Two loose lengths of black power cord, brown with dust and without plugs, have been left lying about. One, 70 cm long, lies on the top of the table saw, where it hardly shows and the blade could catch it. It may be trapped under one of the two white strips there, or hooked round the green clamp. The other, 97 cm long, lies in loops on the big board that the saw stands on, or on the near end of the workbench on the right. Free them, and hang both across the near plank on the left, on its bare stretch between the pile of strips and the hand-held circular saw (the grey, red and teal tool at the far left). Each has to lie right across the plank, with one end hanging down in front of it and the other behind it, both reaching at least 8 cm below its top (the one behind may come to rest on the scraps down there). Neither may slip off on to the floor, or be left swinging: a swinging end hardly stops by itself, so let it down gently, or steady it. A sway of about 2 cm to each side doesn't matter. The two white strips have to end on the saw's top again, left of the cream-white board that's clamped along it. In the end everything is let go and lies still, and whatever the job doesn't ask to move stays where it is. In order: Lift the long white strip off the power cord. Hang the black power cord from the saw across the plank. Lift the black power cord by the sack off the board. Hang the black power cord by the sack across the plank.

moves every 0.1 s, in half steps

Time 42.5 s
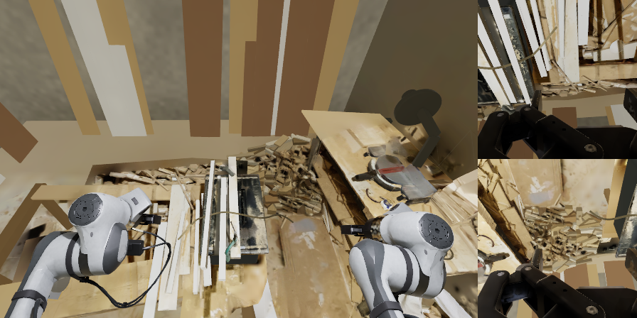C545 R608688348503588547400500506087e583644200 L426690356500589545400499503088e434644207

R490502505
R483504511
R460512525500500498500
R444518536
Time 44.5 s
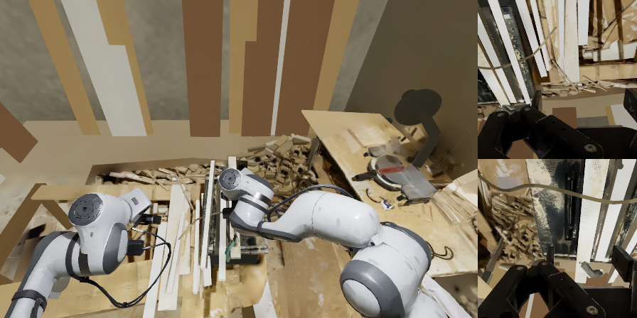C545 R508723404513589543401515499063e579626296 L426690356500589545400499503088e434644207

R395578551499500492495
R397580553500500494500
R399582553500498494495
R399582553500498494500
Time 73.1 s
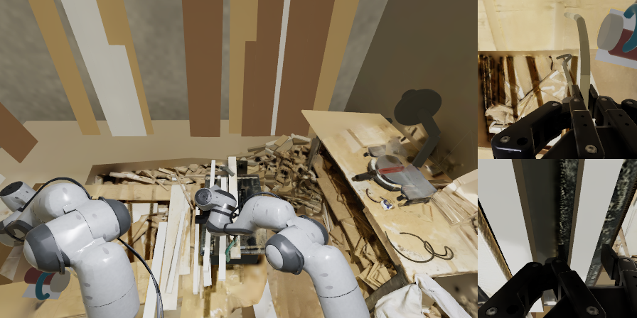C545 R472778431499588547400500497042e552673329 L318758370500600499402500482011e412640318

R503432482 L500592500
R506416474 L498594500
R520404471 L499588492
R532404470 L501578488
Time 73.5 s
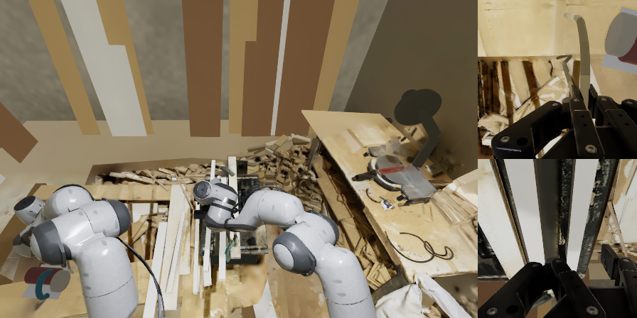C545 R474760427499588548400500497042e557659324 L318777368501600499402500482011e407647324

R562424472496498500500 L506556468
R584442472494496500500 L509542451
R620466472492494501500 L513518427
R639478475492494501500 L517504417
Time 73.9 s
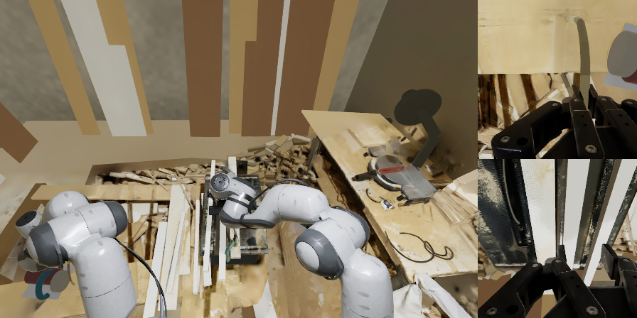C545 R494748423499589545400501495042e569643317 L320785357501600499402500482011e405647323

R649488474492494501500 L520494408
R647490474492494501500 L520496404
R647490474492494501500 L520500408
R649488474492494501500 L520500410
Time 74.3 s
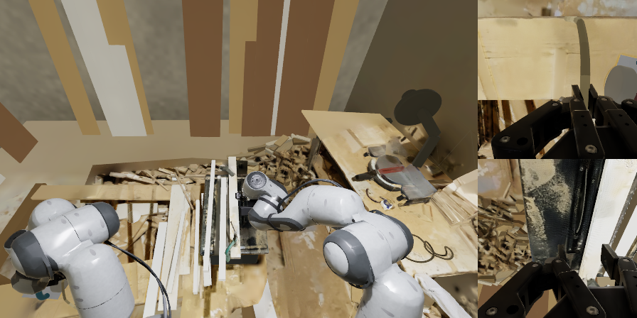C545 R526746419498591541400501492042e582632308 L323785338501600499402500482011e405640315

R649488476492494503500 L517516425
R647488476492494503500 L514530439
R645492476492494501500 L508558465
R645494474492492499500 L505576482
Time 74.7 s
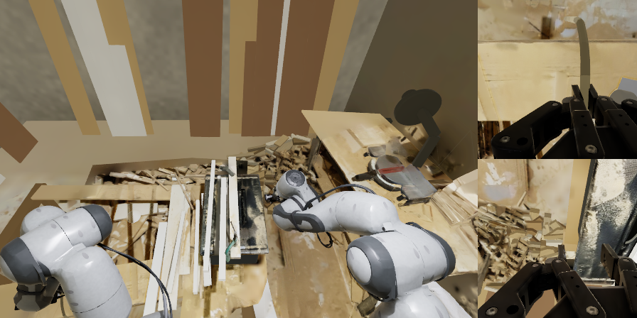C545 R558744415497593536401501489042e592626298 L326792326501600499402501482011e401641313

R643504475490492499500 L500592496
R643512477490492499500 L498594502
R643522479490490497500 L496594504
R643526479490488497500 L496594500
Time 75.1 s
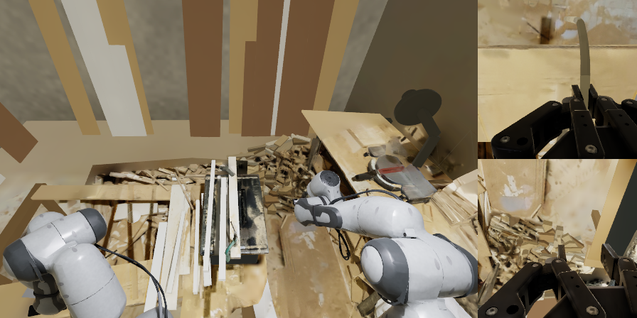C545 R589747411498596529401503483042e598624294 L326812326501600499402501482011e391654318

R643530477488488495500 L496594500
R641532481488488497500 L496592502
R641532483490490497500 L498582504
R643532482490490495500 L498574502
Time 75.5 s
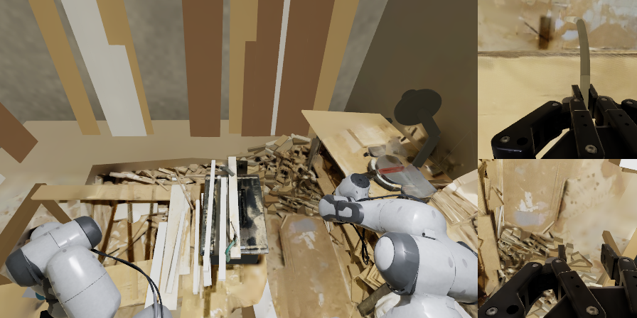C545 R620754406500598521403505476042e607627295 L326830326501600499402501482011e382668320

R643534480488488495500 L496554502
R643532482488488495500 L496542502
R647532484490490495500 L498522502
R647532482490490495500 L500512500
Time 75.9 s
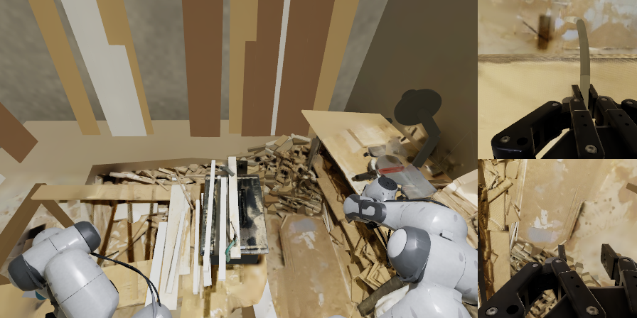C545 R652760401503599514405507469042e619633298 L326838326501600500402501482011e378676320

R641536485490490495500
R643536484490490497500
R637546485492492497500
R631552487494494498500
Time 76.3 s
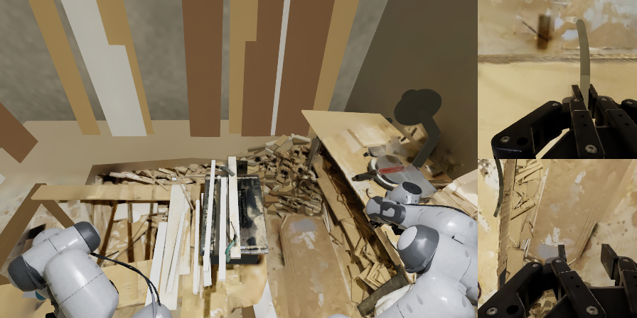C545 R681769396506600508407508463042e631642302 L326838326500600500402500482011e378676320

R624562490496496498500
R619566488
R615568488
R612568491
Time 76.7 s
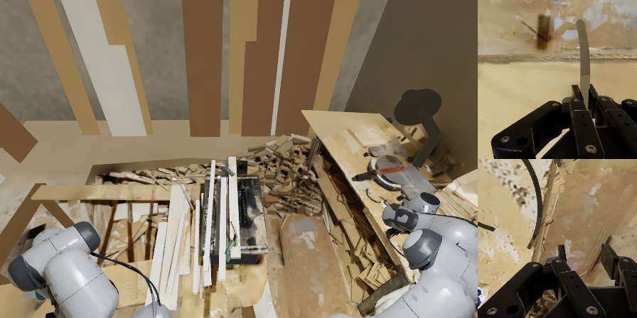C545 R706783393507600506408509463042e642657306 L326838326500600500402500482011e378676320

R592556494
R574546497
R546528499
R530518500
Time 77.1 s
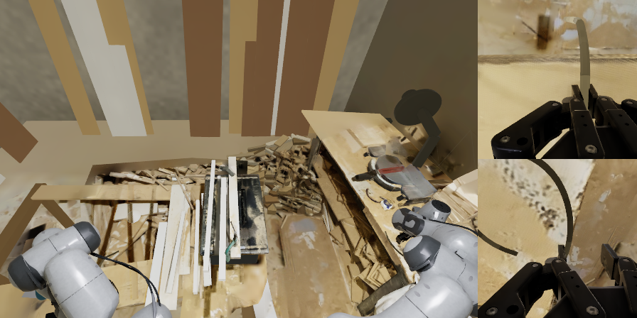C545 R720791391507600506408509462042e649669307 L326839326500600500402500482011e378676320

R510508501
hold
R496500502
R496500502
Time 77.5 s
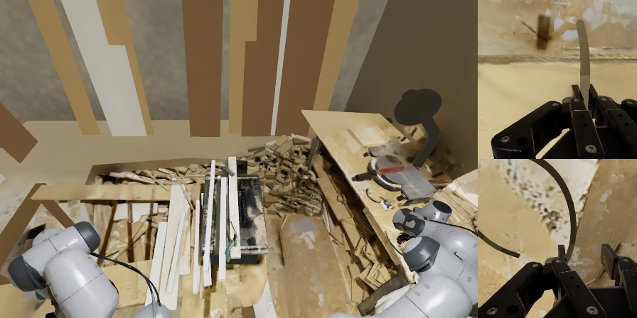C545 R721792391507600506408509462042e650670307 L326839326500600500402500482011e378676320

hold
hold
hold
R502520502 L500500502500500500532
